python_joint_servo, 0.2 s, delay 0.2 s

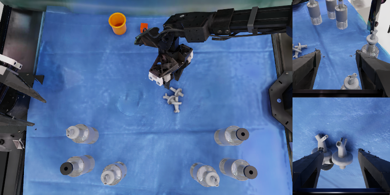R joints -21 31 4 23 70 12, 68 -51 42, -40 -4 -92, 69 -68 -27, 42. L joints -9 -68 60 -23 28 27, -75 236 298, -32 -89 -33, -93 36 -6, 42. Camera -142 5 680, 24 4 -97, 1 -100 -4
right.servo_j([-0.361, 0.537, 0.062, 0.394, 1.220, 0.215])
right.gripper.move(0.042)
left.servo_j([-0.158, -1.184, 1.043, -0.403, 0.495, 0.478])
left.gripper.move(0.042)

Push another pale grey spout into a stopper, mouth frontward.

right.servo_j([-0.345, 0.553, 0.099, 0.403, 1.182, 0.194])
right.gripper.move(0.043)
left.gripper.move(0.043)
